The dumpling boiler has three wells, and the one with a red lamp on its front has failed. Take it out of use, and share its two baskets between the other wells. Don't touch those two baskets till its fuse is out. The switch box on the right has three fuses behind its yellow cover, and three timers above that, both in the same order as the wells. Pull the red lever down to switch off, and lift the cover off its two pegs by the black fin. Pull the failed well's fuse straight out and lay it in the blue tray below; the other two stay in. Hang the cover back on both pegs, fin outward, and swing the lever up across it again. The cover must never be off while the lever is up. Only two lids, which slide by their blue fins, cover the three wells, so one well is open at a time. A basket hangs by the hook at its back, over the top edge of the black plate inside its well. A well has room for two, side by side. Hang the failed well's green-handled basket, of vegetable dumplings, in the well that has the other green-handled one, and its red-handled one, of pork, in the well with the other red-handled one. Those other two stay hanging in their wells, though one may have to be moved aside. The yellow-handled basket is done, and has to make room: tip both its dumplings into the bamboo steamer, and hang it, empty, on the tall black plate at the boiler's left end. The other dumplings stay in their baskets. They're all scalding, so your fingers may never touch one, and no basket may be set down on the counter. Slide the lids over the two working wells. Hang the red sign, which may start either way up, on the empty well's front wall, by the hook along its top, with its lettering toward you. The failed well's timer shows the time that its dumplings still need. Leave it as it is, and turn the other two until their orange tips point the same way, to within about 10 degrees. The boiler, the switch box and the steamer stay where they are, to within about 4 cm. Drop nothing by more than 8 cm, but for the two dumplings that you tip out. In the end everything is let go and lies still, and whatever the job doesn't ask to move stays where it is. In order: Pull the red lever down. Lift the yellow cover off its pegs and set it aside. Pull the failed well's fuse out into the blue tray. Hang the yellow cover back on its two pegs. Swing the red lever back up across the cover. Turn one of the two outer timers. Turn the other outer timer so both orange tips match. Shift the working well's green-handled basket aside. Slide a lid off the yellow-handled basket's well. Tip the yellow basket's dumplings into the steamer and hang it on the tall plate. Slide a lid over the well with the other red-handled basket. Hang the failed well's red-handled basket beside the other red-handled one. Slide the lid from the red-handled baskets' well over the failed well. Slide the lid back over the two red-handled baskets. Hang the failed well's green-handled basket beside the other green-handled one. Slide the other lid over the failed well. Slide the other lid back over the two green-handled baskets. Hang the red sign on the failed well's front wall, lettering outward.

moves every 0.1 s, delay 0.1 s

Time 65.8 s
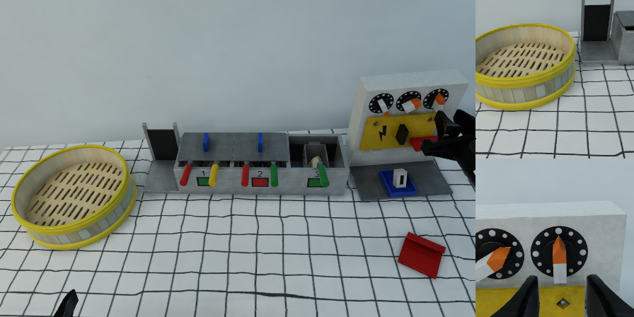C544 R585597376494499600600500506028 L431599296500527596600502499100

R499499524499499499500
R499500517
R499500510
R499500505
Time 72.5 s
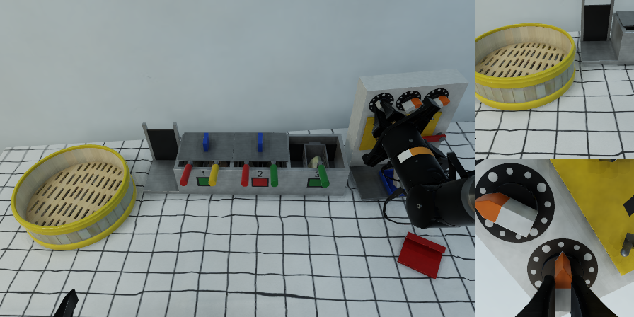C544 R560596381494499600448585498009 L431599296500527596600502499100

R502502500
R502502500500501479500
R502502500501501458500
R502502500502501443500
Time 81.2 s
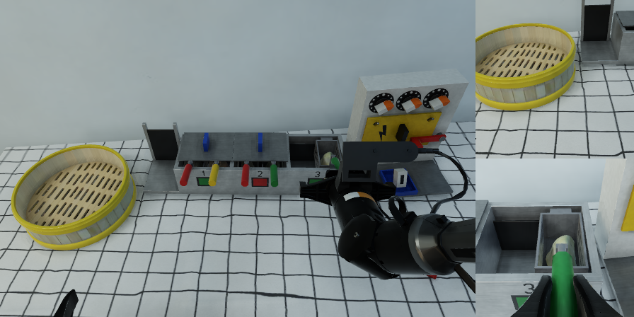C544 R537614359504538592600500496013 L431599296500527596600502499100

R501498500
hold
hold
R501504500500499500490
R501509500501498500490
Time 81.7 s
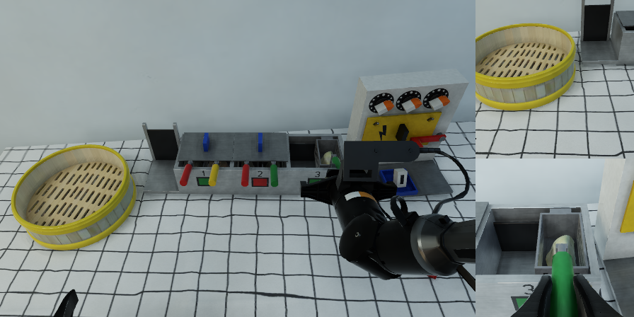C544 R537613359504538593600500496013 L431599296500527596600502499100

R500511500
R500512501502500500490
R501513500
R501513500502501499490
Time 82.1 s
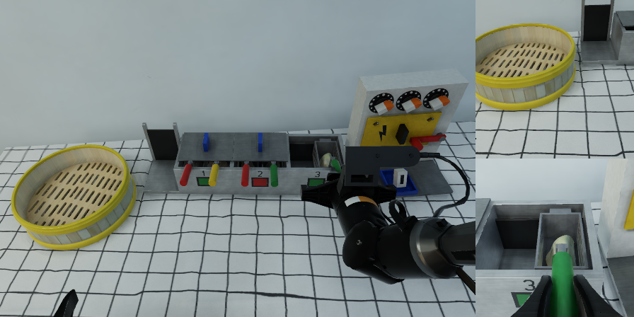C544 R537615359502536593600501498013 L431599296500527596600502499100

R500510500
R499507500
R499505500
R499504500
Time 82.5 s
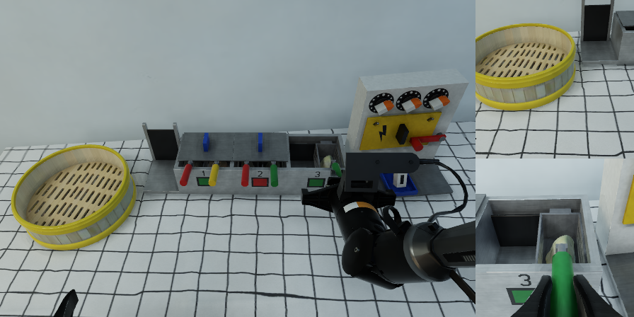C544 R538617359502535594600502497013 L431599296500527596600502499100

R499503500
R499502500
hold
hold
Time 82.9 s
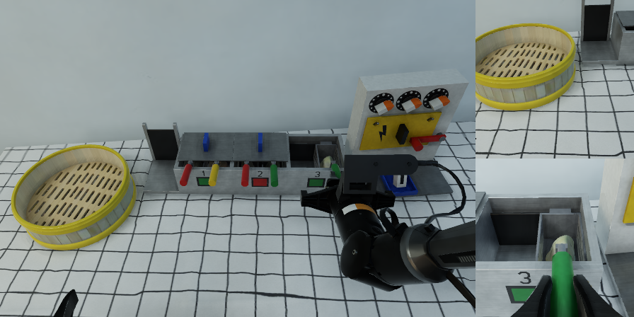C544 R538618359503534594600501497013 L431599296500527596600502499100

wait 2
R500501500500500500520
R500501500500500500520
R500501500500499500515
hold
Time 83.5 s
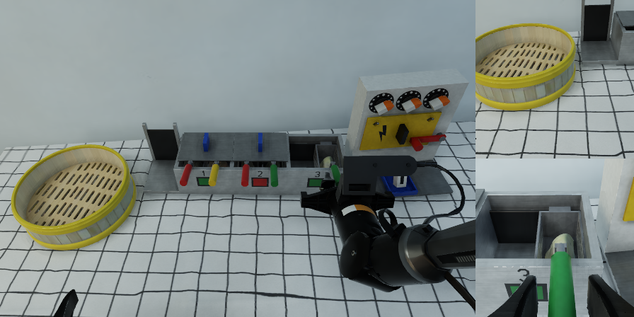C544 R538618359503534594600500497030 L431599296500527596600502499100

hold
hold
hold
R501489480
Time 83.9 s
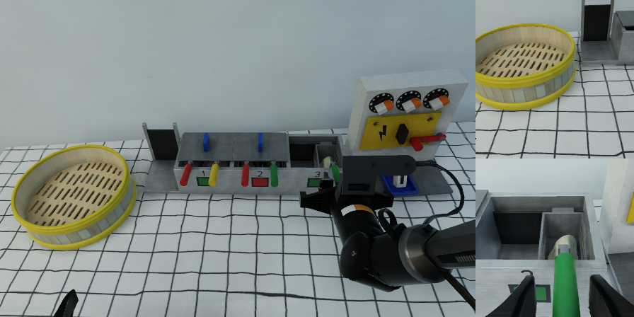C544 R537618359502534594600500498032 L431599296500527596600502499100

R499479459
R486471457498492509500
R474469465496483518500
R457473482490475523500
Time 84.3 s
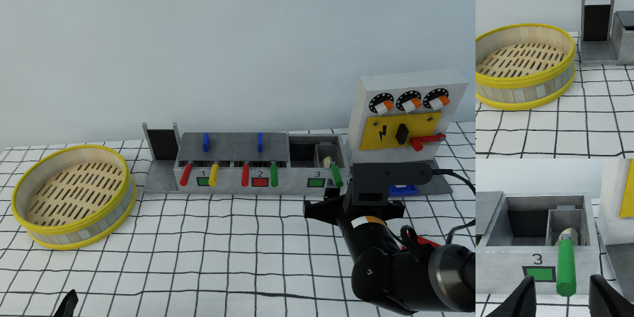C544 R536611349496535594600506502032 L431599296500527596600502499100

R444478492485470523500
R438485505481471515500
R436488513480473506500
R438494520483479495500
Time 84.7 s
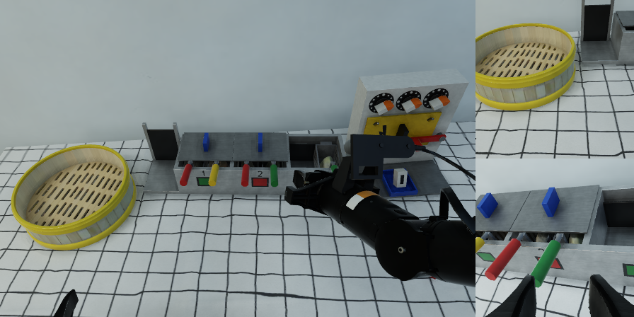C544 R518603348459543581590532528032 L431599296500527596600502499100

R442503524484485487500
R449509524489491483500
R466509518494498486500
R466508522498501483500
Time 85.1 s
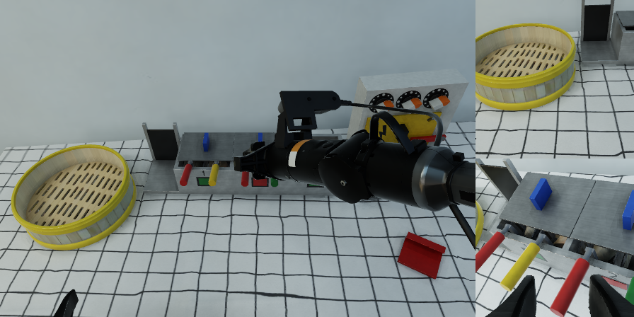C544 R499602357452559565588528539032 L431599296500527596600502499100

R461510531502505483500
R455512537505509482500
R460514536509512486500
R468514534511513489500
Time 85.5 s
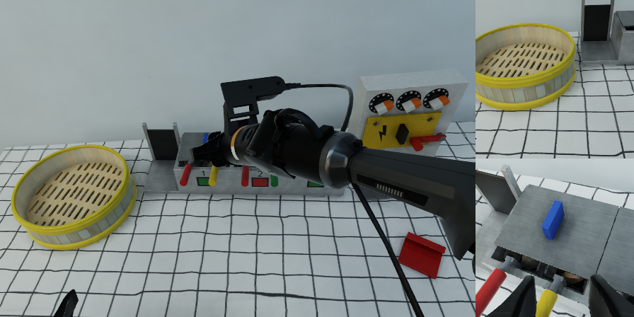C544 R484606368466564569593511535032 L431599296500527596600502499100

R478510525509511493500
R485505518507509495500
R493501509504506497500
R498499503502503499500
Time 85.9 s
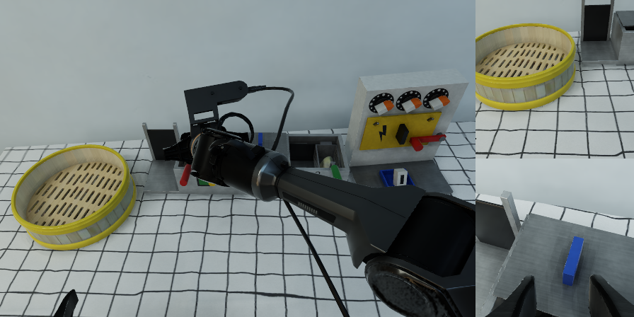C544 R476611376479559578597501526032 L431599296500527596600502499100

R500498499
R500498498
R499498497
R499498497
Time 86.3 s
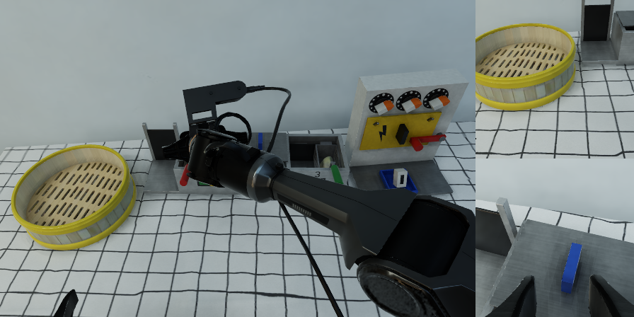C544 R476611377480558579597500524032 L431599296500527596600502499100

R500499498
hold
hold
hold
hold
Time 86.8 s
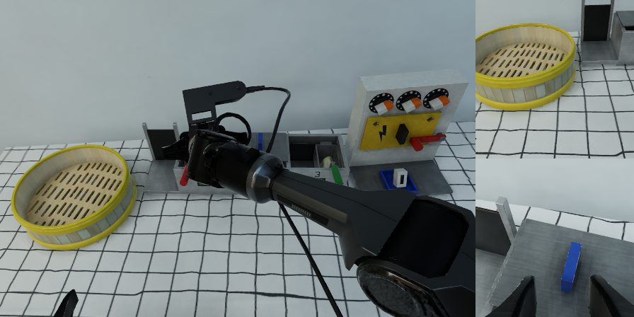C544 R476611377481558579597500524032 L431599296500527596600502499100

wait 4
R500508510
R500518519
R510521519
R523522517
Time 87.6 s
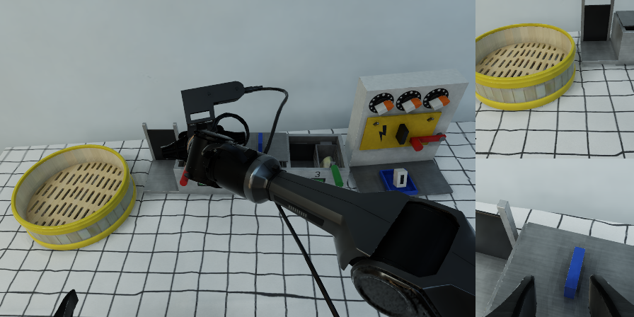C544 R475612379481557580597499524032 L431599296500527596600502499100

R535515511
R541505506
R547500505
R553499505
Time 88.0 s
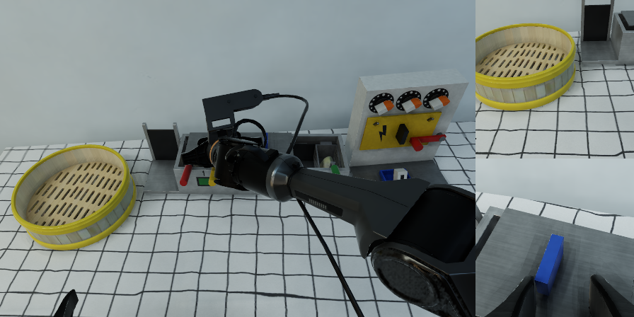C544 R484617380478558578596500527032 L431599296500527596600502499100

R555499506
R555499506501503501500
R548498507501503501500
R541498507501503500500
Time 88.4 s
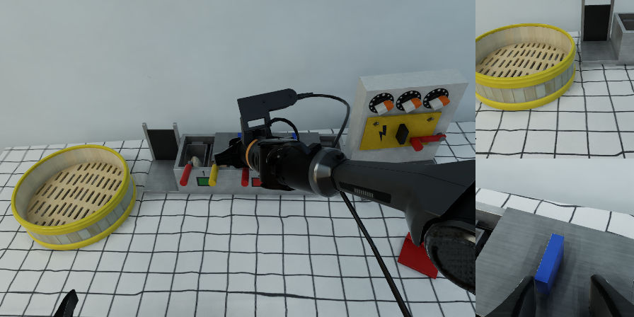C544 R498617379477558578596501528032 L431599296500527596600502499100

R529498508501503500500
R521498508501504500500
R516498508501504500500
R515498508501504500500
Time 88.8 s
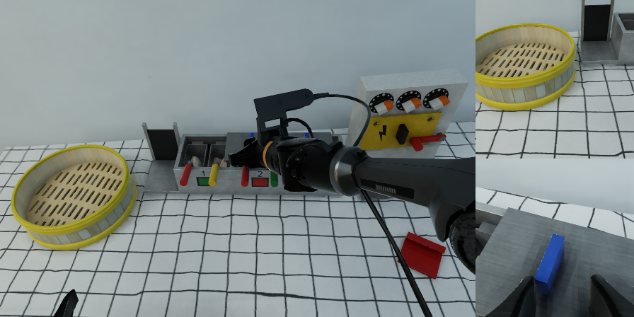C544 R502617379476557578596501529032 L431599296500527596600502499100

R515498508500504500500
R515498508500504500500
R515498508500504500500
R513498507500504500500
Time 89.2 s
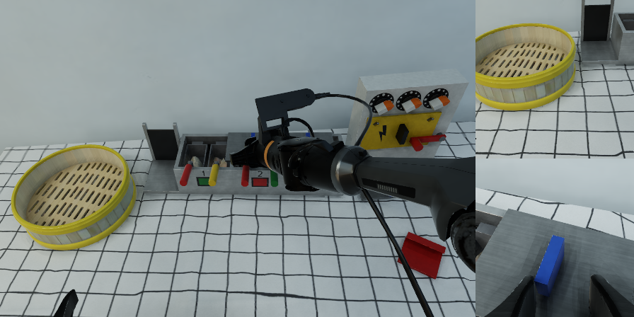C544 R503617380476557578596501528032 L431599296500527596600502499100

R510498505500503499500
R505499503
R502499502
hold
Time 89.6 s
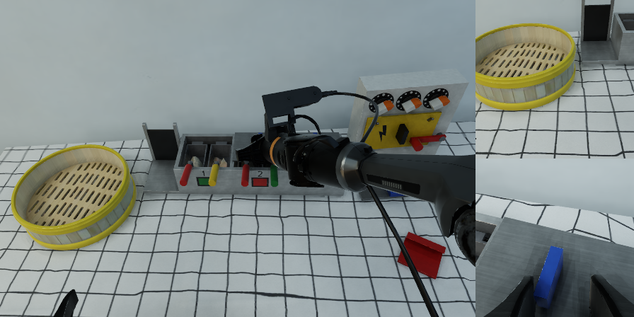C544 R506617381478558579597501526032 L431599296500527596600502499100

hold
R494498501501502499500 L513504516490505496490
R489497502 L526509532480510492490
R489484489 L536507545482511490485
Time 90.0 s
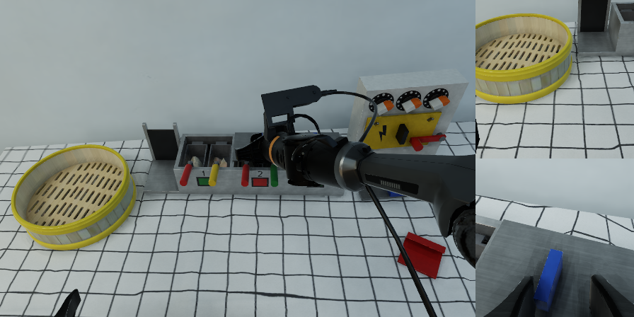C544 R506616382480557580597500524033 L433602299504536593600500496093

R489473475 L539504551488509490489
R500470469 L538505553494505492484
R510472468500496500500 L538506554498502494488
R514489474499494501500 L537506554502498498484
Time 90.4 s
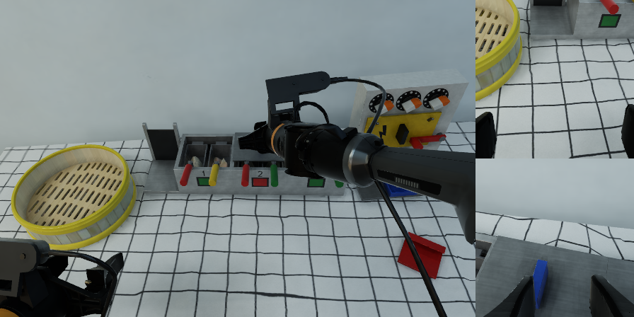C544 R510606378486556582598499518033 L446605315519550584598488485072

R518501482498494501500 L537506553505496501489
R511506488498494501500 L537506551508495503485
R500506489499493502500 L539506549510495504490
R488505489499492503500 L543505546513494505487
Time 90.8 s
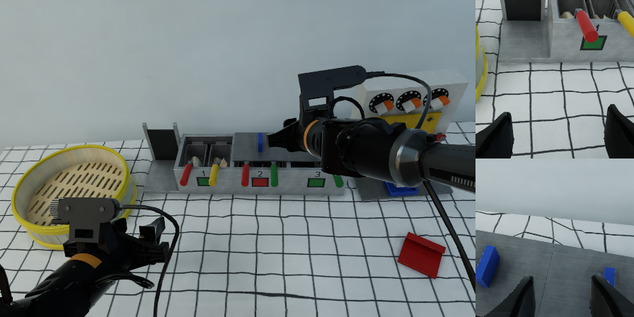C544 R522604375489557582599497515033 L459610332517548586599490487052

R482505490499491503500 L546505543514494506491
R479505490499491503500 L544504535514493505490
R479506490499492502500 L540503528513494504493
R479506490499492502500 L530502518510495503494
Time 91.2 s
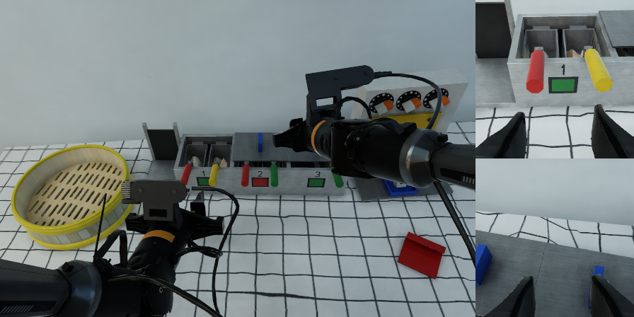C544 R524603375488556582599497516033 L474612346509537593600497491037

R479506490498492502500 L521501512508496502500
R481505492499493502500 L511500507504497501500
R486502494499495501500 L504500503
R492502496
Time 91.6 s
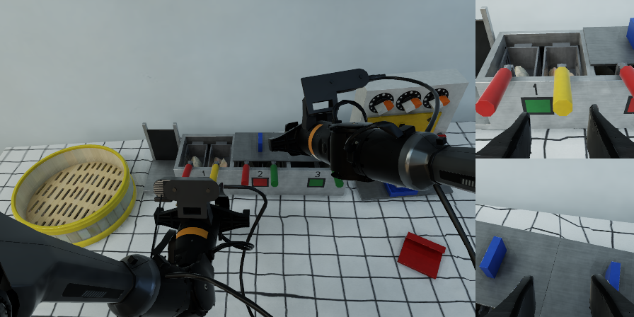C544 R521604373483557581598499521033 L481613350505530595600500495033

R497501498
hold
hold
hold
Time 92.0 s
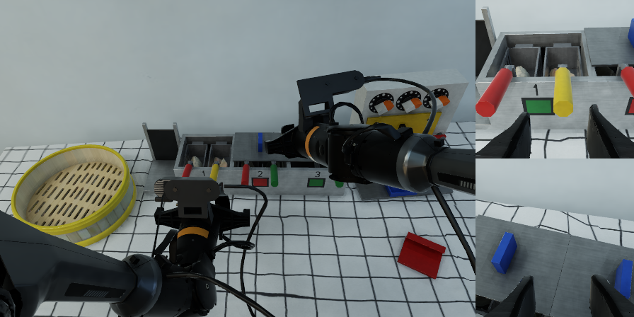C544 R519605373482557580597499522033 L481613350505530595600500495033

hold
hold
hold
L501501508501500500500
L502503516
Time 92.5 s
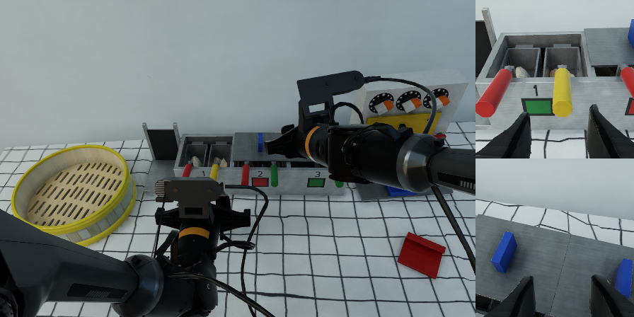C544 R519605373482557580597499522033 L481613350504529595600500495033

L502504522
L501505525502501500500
L502507525
L502508524
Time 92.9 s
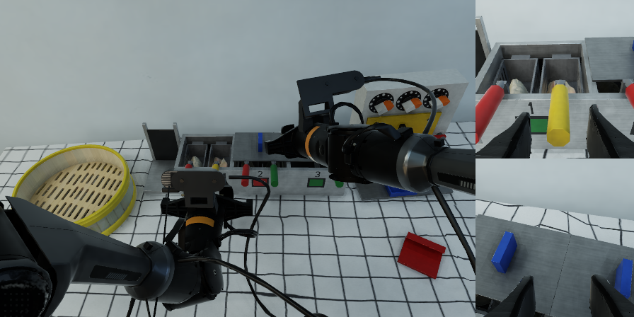C544 R519605373482557580597499522033 L482614357504527596600501496033

L502506516
L501504507
L501504502
L501503501
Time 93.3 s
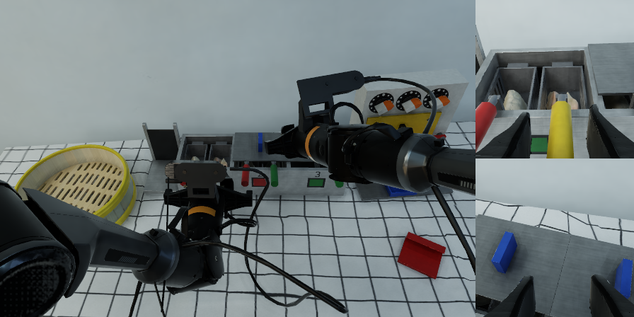C544 R519605373482557580597499522033 L482615362504526597600502496033

L501503501
L501503500
L501502500
hold
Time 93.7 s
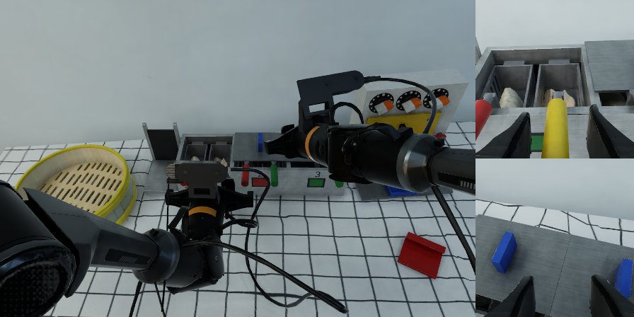C544 R519605373482557580597499522033 L483616362505527596600501495033

hold
hold
hold
hold
L500500500501500499468
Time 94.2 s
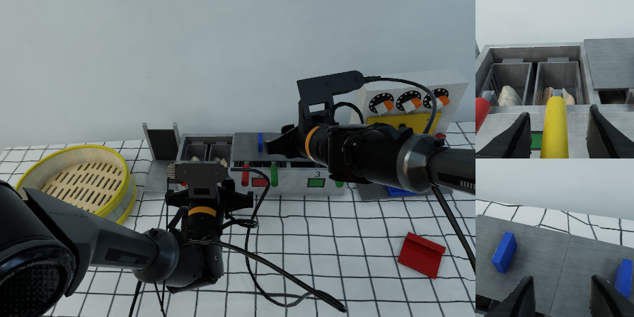C544 R519605373482557580597499522033 L483616362505527596600501494033

L499500500501500499468
L499500500500500500484
L499500500500500500488
L500500500500500500488
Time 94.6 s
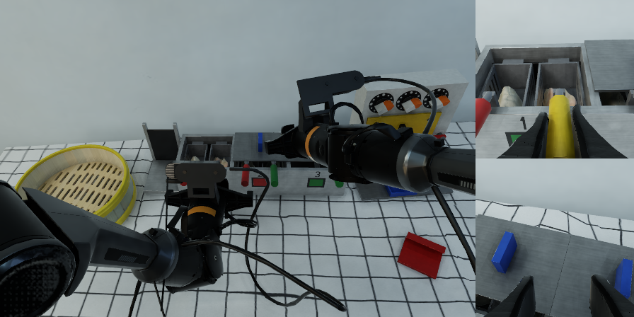C544 R519605373482557580597499522033 L483616362505527596600500495013

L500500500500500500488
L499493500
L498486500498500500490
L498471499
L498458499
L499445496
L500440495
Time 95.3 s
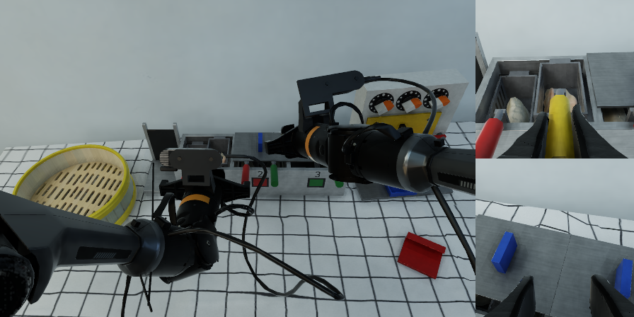C544 R519605373482557580597499522033 L481608362505530595600500495013

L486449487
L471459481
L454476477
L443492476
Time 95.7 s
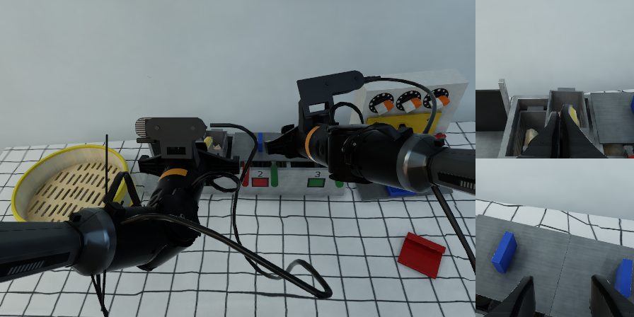C544 R519605373482557580597499522033 L476592358505528596600500494000

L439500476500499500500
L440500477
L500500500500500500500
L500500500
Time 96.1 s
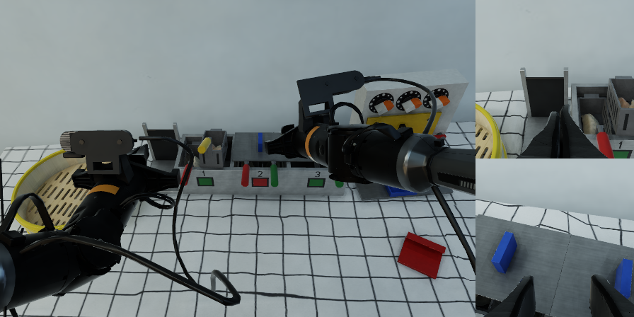C544 R519605373482557580597499522033 L457591351503528596600500497000

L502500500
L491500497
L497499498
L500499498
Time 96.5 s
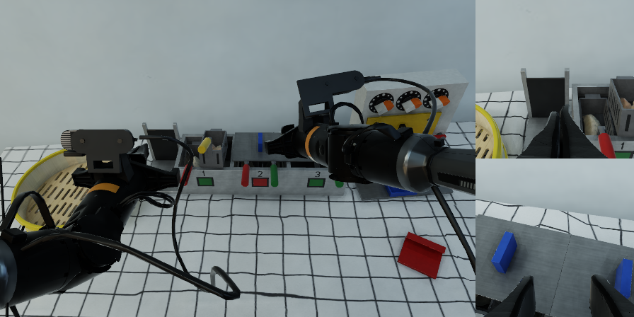C544 R519605373482557580597499522033 L457591352503528596600500496000

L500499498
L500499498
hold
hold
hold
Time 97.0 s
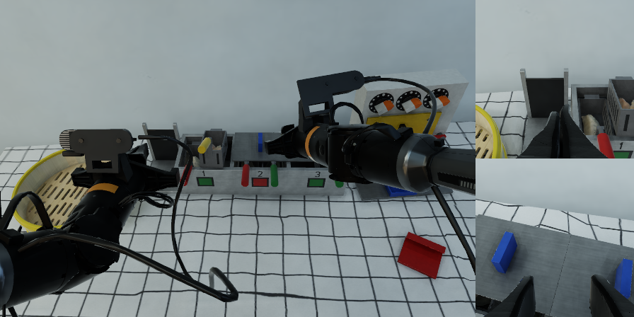C544 R519605373482557580597499522033 L457591352504528596600500496000

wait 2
L513502500497500500514
L528503500494501500511
L538504500491502500516
L542506501490503501510
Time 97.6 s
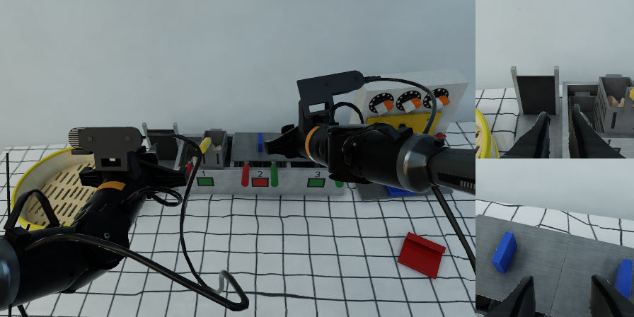C544 R519605373482557580597499522033 L462590351505531595600499496014

L539508501490503501513
L536508501491502501509
L527506500493502501507
L521505500495502501500
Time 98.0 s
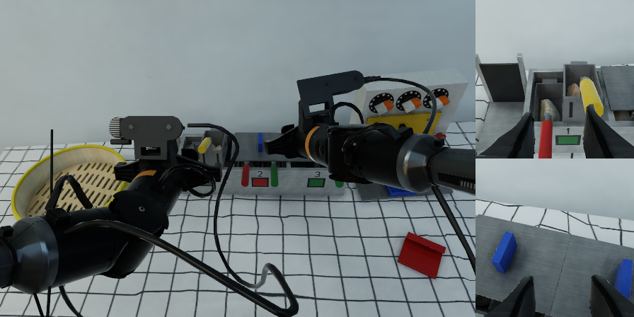C544 R519605373482557580597499522033 L473592352507540591600499493029

L513504501497501501500
L509503501
L506503501
L505502501
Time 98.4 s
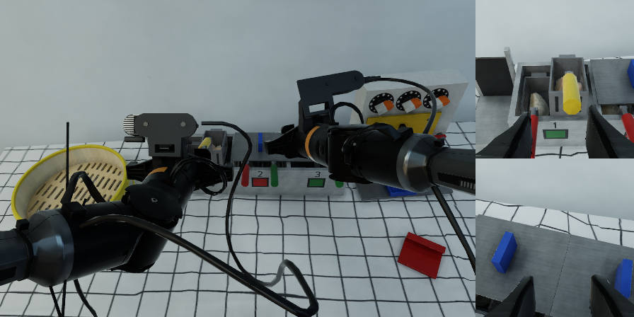C544 R519605373482557580597499522033 L476592351507543590600499493032

L504501501
L504501501
L503501501
L502501501
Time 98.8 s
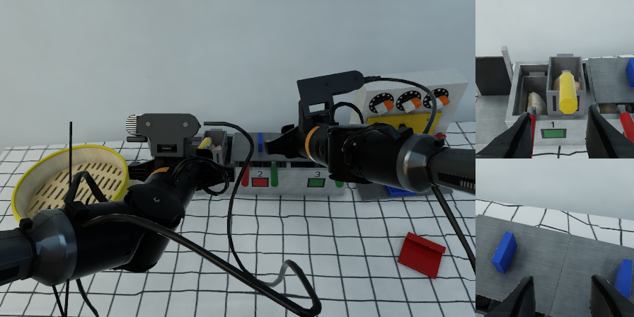C544 R519605373482557580597499522033 L477593351507543590600499493032

hold
hold
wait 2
L500503507
L502506513
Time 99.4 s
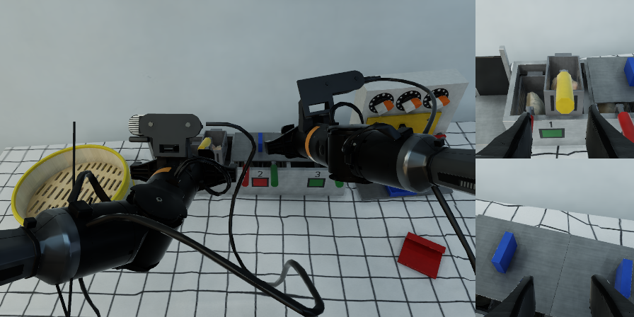C544 R519605373482557580597499522033 L478593352507544590600499492032

L502509518
L502509520
L502510521
L503510520
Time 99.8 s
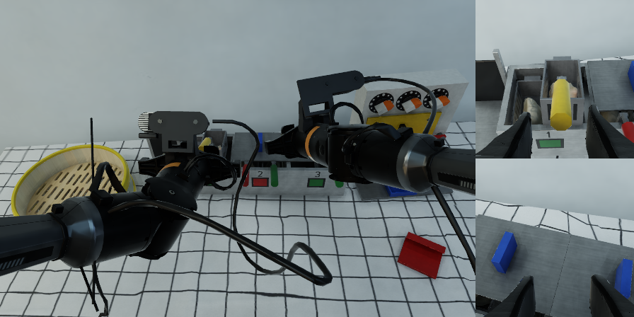C544 R519605373482557580597499522033 L479596357507543590600500493032

L503510520
L502510520
L501506513
L500503507
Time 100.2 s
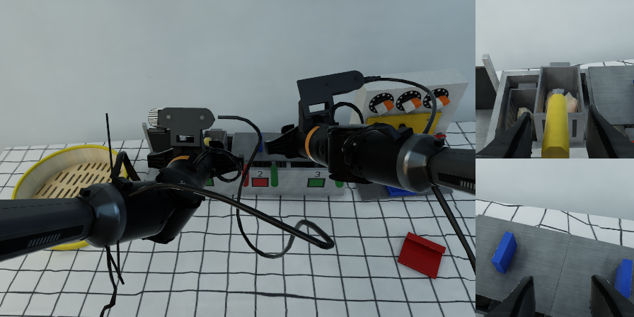C544 R519605373482557580597499522033 L480600363507543590600500492032

L499501503
L500500501
hold
hold
